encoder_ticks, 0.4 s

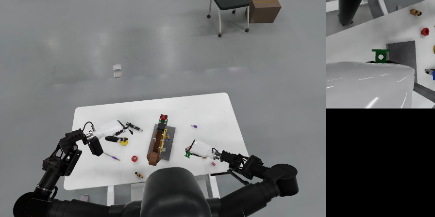R joints 62 -67 -17 108 -108 -35 13, 303 -153 166, -9 50 -86, 35 83 44, 19, tips -57 135 183, -64 173 195, -55 135 143, -77 133 138, -98 136 136. L joints -66 75 -30 -98 63 -26 -34, 336 152 399, -25 -67 -70, 55 -69 47, 28, tips 25 134 192, 31 180 203, 30 137 150, 52 135 148, 72 138 148. Camera 2 -7 1229, 50 -1 -87, -6 -100 -2
2752,1282,1857,3279,815,1648,2196,19,-57,135,183,-64,173,195,-55,135,143,-77,133,138,-98,136,136,1292,2904,1707,931,2770,1747,1666,28,25,134,192,31,180,203,30,137,150,52,135,148,72,138,148

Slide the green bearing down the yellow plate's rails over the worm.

2725,1355,1948,3317,834,1564,2140,0,-57,135,183,-64,173,195,-55,135,143,-77,133,138,-98,136,136,1384,2736,1772,1037,2564,1712,1663,43,25,133,192,32,185,203,30,137,150,52,135,148,72,138,148
